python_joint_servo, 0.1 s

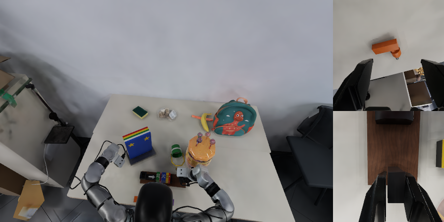R joints -47 -65 39 -12 13 36 67, 254 -135 31, 0 42 -91, 100 -1 0, 14. L joints -97 71 -102 22 8 0 -76, 308 323 70, -1 43 -90, -95 29 15, 59. Camera -78 -38 1030, 64 3 -77, 8 -100 3
right.servo_j([-0.824, -1.127, 0.676, -0.218, 0.227, 0.621, 1.175])
right.gripper.move(0.014)
left.servo_j([-1.697, 1.236, -1.773, 0.392, 0.134, -0.002, -1.331])
left.gripper.move(0.059)

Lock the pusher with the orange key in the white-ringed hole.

right.gripper.move(0.000)
left.servo_j([-1.660, 1.174, -1.787, 0.514, 0.141, 0.088, -1.333])
left.gripper.move(0.064)
